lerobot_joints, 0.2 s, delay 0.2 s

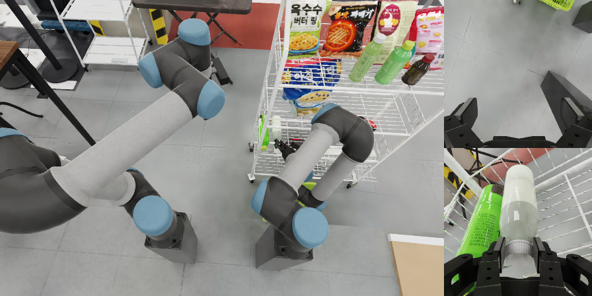R joints -216 -6 122 -256 -42 4, 546 -256 -454, 86 30 -42, 3 -84 -53, 29. L joints -222 -110 107 -87 -90 24, 345 123 50, 0 0 -100, -91 -42 0, 85. Camera -190 17 701, 50 3 -86, 8 -100 0
{"right_j1.pos": -216.4, "right_j2.pos": -6.5, "right_j3.pos": 122.0, "right_j4.pos": -256.2, "right_j5.pos": -41.5, "right_j6.pos": 4.4, "right_grip.pos": 34, "left_j1.pos": -222.0, "left_j2.pos": -110.4, "left_j3.pos": 107.5, "left_j4.pos": -87.0, "left_j5.pos": -89.9, "left_j6.pos": 23.6, "left_grip.pos": 100}

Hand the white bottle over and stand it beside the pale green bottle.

{"right_j1.pos": -222.3, "right_j2.pos": -8.3, "right_j3.pos": 127.6, "right_j4.pos": -255.8, "right_j5.pos": -36.9, "right_j6.pos": -6.9, "right_grip.pos": 1, "left_j1.pos": -225.1, "left_j2.pos": -108.0, "left_j3.pos": 109.3, "left_j4.pos": -91.0, "left_j5.pos": -89.9, "left_j6.pos": 26.1, "left_grip.pos": 100}
